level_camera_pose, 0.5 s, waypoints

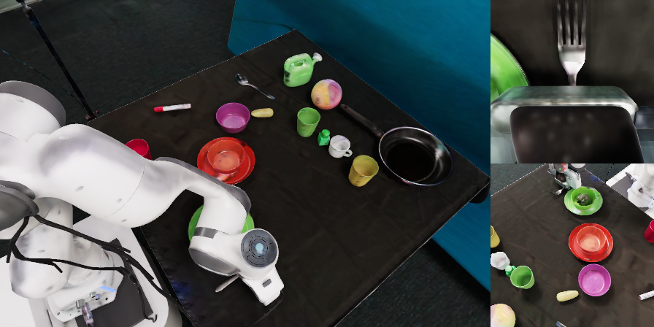R 7 842 205, -6 99 10, 56 12 -82, 16. Camera 860, 0 84 54, 100 0 0
R502711301494599510556512418016

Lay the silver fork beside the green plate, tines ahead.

R502710301494599510556512418027
